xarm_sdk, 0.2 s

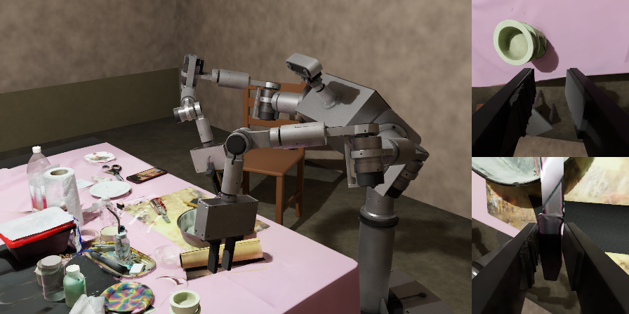R 583 -166 94, -19 25 -95, 57 -76 -31, 22. L 826 428 181, 17 4 -98, -96 -22 -17, 30. Base. Camera 1236 1485 866, -37 -86 -34, -92 39 0
right.set_servo_cartesian([582.5, -165.6, 93.9, -162.0, 0.0, 37.0])
right.set_gripper_position(263)
left.set_servo_cartesian([825.5, 428.0, 181.0, -170.0, 0.1, -77.1])
left.set_gripper_position(354)
base.move(0.0, 0.0, 0.0)

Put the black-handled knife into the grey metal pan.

right.set_servo_cartesian([582.4, -165.3, 94.1, -162.0, -0.1, 37.1])
right.set_gripper_position(116)
left.set_servo_cartesian([825.4, 428.3, 181.0, -170.0, 0.1, -77.2])
left.set_gripper_position(336)
base.move(9.4, 2.5, 0.7)
